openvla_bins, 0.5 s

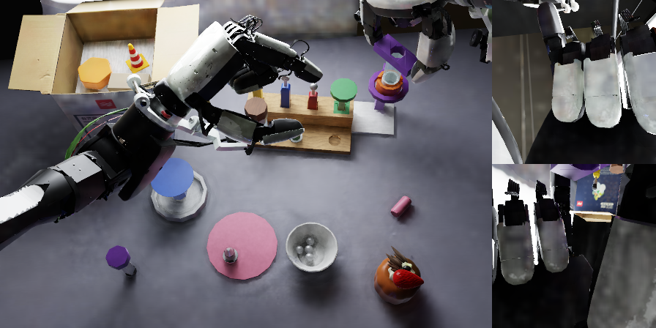R 196 -144 676, -32 69 66, 61 68 -42, 59, tips 38 113 70, 42 30 76, 22 73 5, 37 71 -9, 48 71 -25. L 63 -73 586, 81 38 -44, 29 -92 -25, 44, tips 44 -107 72, 44 -37 75, 22 -72 11, 34 -72 -3, 47 -70 -18. Camera 712, -8 -47 -88

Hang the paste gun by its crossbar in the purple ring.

130 140 151 128 128 128 125 128 128 128 128 128 128 128 128 128 128 128 128 128 128 128 119 146 139 142 70 165 116 128 128 128 128 128 128 128 128 128 128 128 128 128 128 128
